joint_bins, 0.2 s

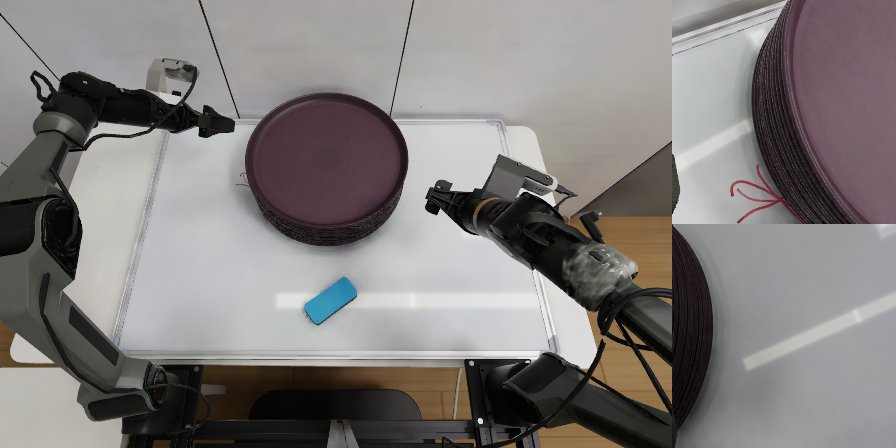R joints 31 70 -46 -27 45 69, 284 -229 201, 54 -4 -84, -36 -91 -19, 100. L joints 10 115 -92 -51 60 56, 489 235 198, 39 -61 -69, -52 -76 39, 100. Camera -1 -2 761, 42 -1 -91, -2 -100 0

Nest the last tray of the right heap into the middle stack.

done
